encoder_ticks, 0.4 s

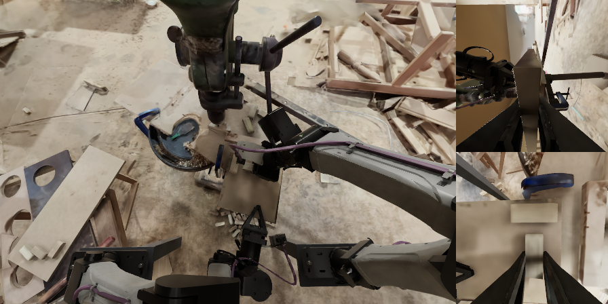R joints 31 100 55 -32 -16 -41, 261 -94 52, 4 35 -93, 96 -26 -6, 24. L joints -94 146 54 79 -79 77, 136 -96 26, 97 -25 -4, -4 2 -100, 18. Camera 107 -3 612, 35 -1 -94, -1 -100 1
2406,3185,2678,1680,1862,1580,24,976,3711,2667,2942,1145,2929,18

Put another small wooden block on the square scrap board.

2408,3190,2683,1699,1868,1584,0,976,3711,2667,2946,1145,2931,0
